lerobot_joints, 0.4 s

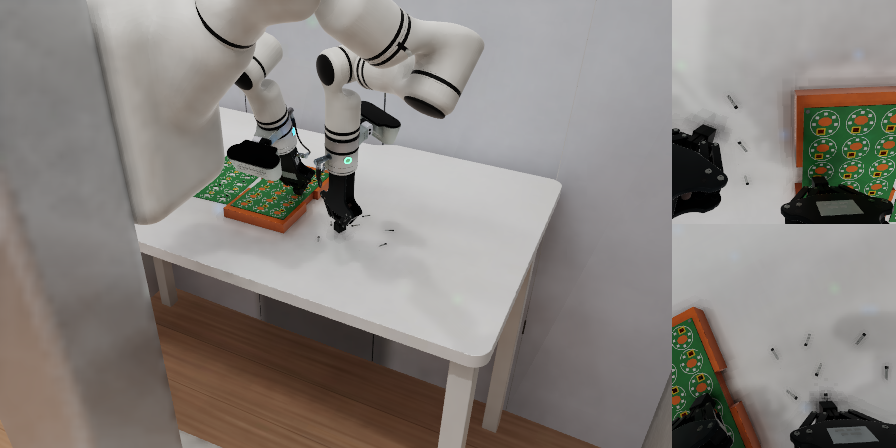R joints 40 94 -137 -90 48 72 86, 301 -154 20, 11 8 -99, -39 -91 -12, 2. L joints -85 -121 160 55 -49 -61 83, 368 -30 34, 42 0 -91, 0 100 0, 1. Camera -561 -571 642, 75 37 -54, 44 -90 0
{"right_j1.pos": 40.4, "right_j2.pos": 93.9, "right_j3.pos": -137.1, "right_j4.pos": -90.2, "right_j5.pos": 47.6, "right_j6.pos": 72.3, "right_j7.pos": 85.9, "right_grip.pos": 2, "left_j1.pos": -85.2, "left_j2.pos": -121.5, "left_j3.pos": 160.2, "left_j4.pos": 55.0, "left_j5.pos": -49.4, "left_j6.pos": -61.1, "left_j7.pos": 83.1, "left_grip.pos": 2}

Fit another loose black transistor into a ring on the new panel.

{"right_j1.pos": 32.8, "right_j2.pos": 79.7, "right_j3.pos": -144.1, "right_j4.pos": -99.6, "right_j5.pos": 49.2, "right_j6.pos": 46.0, "right_j7.pos": 50.0, "right_grip.pos": 0, "left_j1.pos": -83.1, "left_j2.pos": -115.8, "left_j3.pos": 160.3, "left_j4.pos": 65.0, "left_j5.pos": -46.9, "left_j6.pos": -61.0, "left_j7.pos": 78.6, "left_grip.pos": 14}
